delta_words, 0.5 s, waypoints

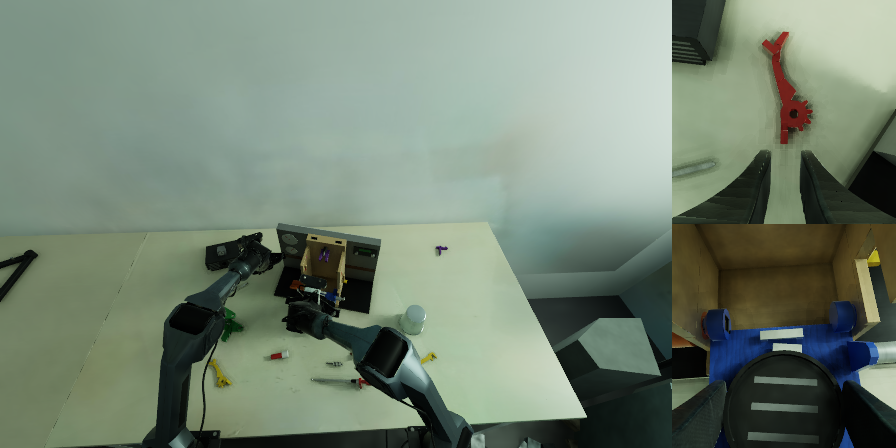R -49 872 428, 16 81 56, 96 0 -27, 71. L -248 870 563, -16 90 39, 92 0 38, 20. Camera 936, 1 75 66, 100 -1 0

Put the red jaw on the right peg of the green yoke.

R down 5 away 1 cw 1 close 40 L left 5 down 33 away 9 tipaway 0 close 1
